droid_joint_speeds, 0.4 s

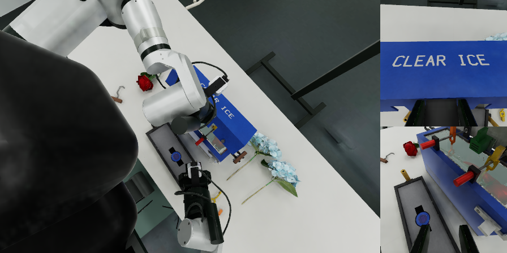R joints 12 -55 18 -132 -65 31 -132, 210 -136 200, 38 69 -62, 88 -48 0, 36. L joints -109 40 -82 -115 66 87 -21, 349 8 328, 41 4 -91, 10 -100 0, 40. Camera 202 -124 894, 12 18 -98, 82 -58 0

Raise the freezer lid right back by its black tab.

[0.00, 0.00, 0.00, 0.00, 0.00, 0.00, 0.00, 0.59, -0.02, 0.03, 0.02, 0.11, 0.00, -0.04, 0.13, 0.61]
